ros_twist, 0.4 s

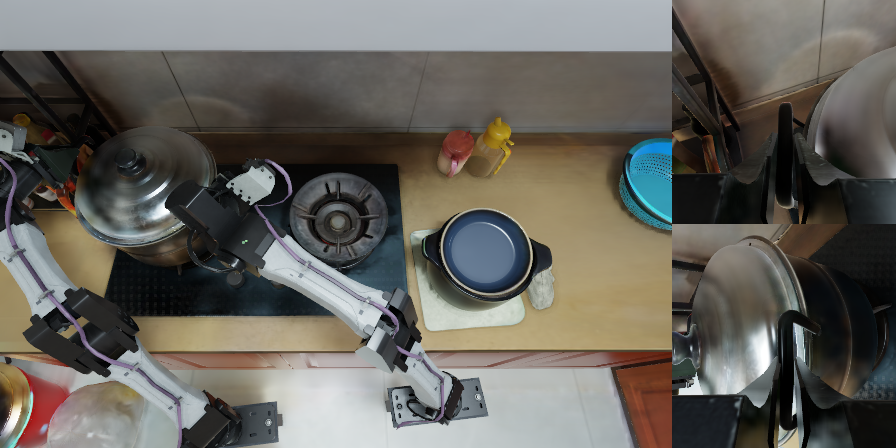R 412 209 284, 87 19 -45, -28 -56 -78, 10. L 546 493 292, 90 -43 -9, -44 -90 -8, 14. Camera 6 1 938, 44 -5 -90, -11 -99 1

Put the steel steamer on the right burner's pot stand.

right_twist: {linear: {x: 0.001, y: 0.000, z: -0.004}, angular: {x: -0.01, y: 0.00, z: 0.00}}
right_gripper: {position: 0.000}
left_twist: {linear: {x: 0.003, y: 0.002, z: -0.006}, angular: {x: -0.01, y: 0.01, z: 0.00}}
left_gripper: {position: 0.000}
